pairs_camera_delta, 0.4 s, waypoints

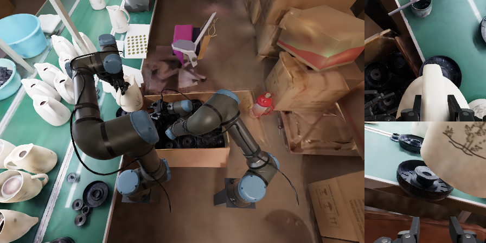R -239 -70 1211, -91 8 42, 1 -98 20, 40. L -364 -173 1013, -10 64 76, -90 -39 21, 34. Camera 1088, -1 -47 -88

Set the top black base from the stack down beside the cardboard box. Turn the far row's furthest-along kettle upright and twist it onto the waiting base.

R: position x=-46 y=+24 z=+33 rotation rx=-16.2 ry=-3.2 rz=+3.8 grip=-1 | L: position x=-48 y=+22 z=+0 rotation rx=-0.1 ry=-1.7 rz=-3.1 grip=-34
